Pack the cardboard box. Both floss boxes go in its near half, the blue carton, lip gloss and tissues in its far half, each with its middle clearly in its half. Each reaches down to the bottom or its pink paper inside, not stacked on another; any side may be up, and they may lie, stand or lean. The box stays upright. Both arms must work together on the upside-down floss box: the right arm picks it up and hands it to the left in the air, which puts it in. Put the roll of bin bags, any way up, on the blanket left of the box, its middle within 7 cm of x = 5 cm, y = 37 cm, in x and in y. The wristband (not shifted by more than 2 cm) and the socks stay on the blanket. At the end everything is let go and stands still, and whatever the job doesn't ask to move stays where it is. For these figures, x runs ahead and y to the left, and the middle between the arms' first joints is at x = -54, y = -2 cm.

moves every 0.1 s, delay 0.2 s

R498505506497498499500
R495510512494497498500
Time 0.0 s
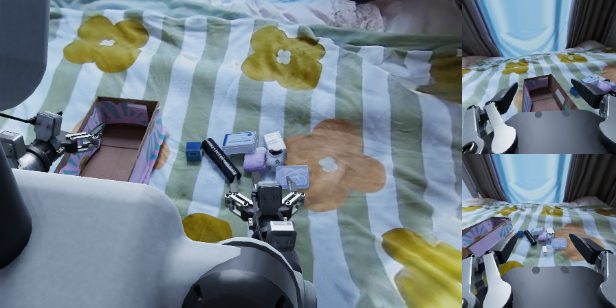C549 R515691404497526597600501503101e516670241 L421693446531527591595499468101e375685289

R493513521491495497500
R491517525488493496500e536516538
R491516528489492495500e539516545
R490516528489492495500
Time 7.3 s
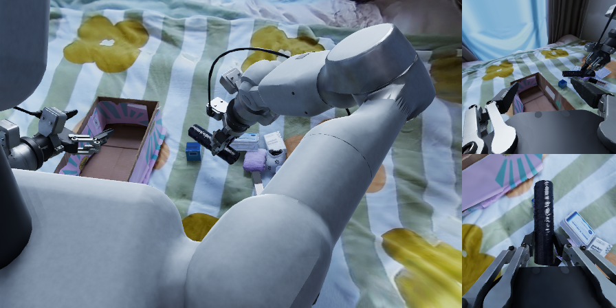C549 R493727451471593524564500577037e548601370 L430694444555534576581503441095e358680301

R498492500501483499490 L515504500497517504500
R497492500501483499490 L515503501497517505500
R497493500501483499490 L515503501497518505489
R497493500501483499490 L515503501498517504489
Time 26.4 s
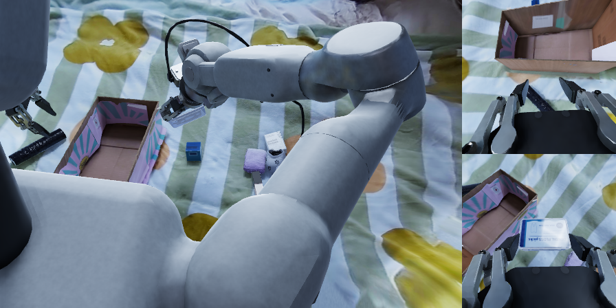C549 R470707462478586546585494552087e548601370 L392718462547588507500508400062e344642368

R467500489502487500490
R465502487501487501490
R466502488502487501490
R468507489502487500490e483498508
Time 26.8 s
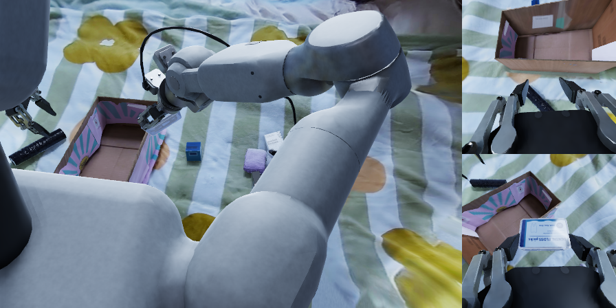C549 R454707456467584542572493569087e542600374 L392718462547588507500508400062e344642368

R468511488501487500490e481502508
R471516490502487500490
R473519492502487501490
R474523489501487500490
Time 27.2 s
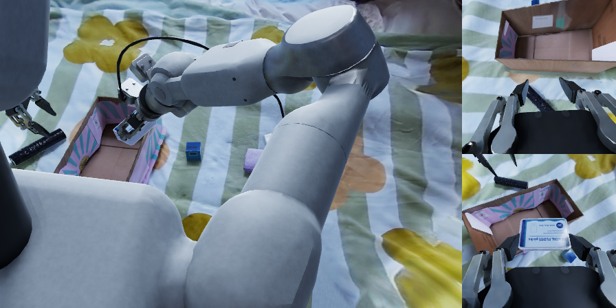C549 R441710452459583538558491581087e535601377 L392718462547588507500508400062e344642368

R474522491501488500490
R474521491501488500490e485525504
R474522491502487500490e487529502
R473522491501488502490
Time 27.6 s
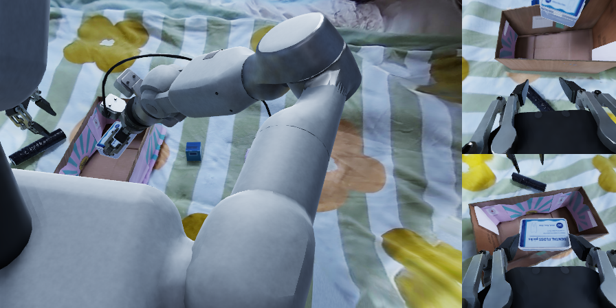C549 R429719448452582531541489591087e527607379 L392718462547588507500508400062e344642368

R471521491501488502490
R485514497501493500490
R491515498501496499490e493520498
R491517498501495500490e494525497
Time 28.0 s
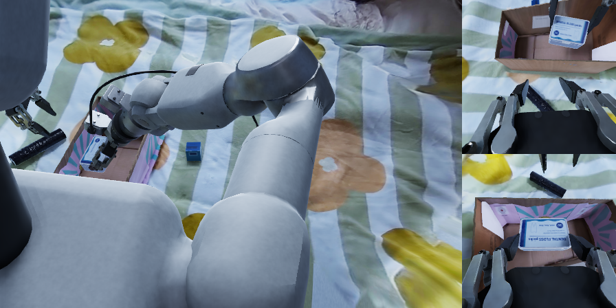C549 R420726444447581525527489596087e522615380 L392718462547588507500508400062e344642368

R488520494499495501490
R493512498
R498509501
R500511501e501517496
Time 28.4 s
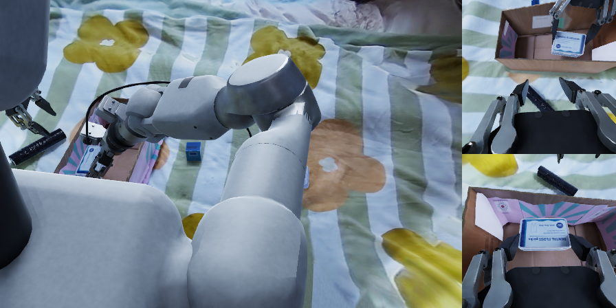C549 R416732443445581521520488597087e518623380 L392718462547588507500508400062e344642368

R499513498e502520495
R498510498
R500507500
R499507501500499500490
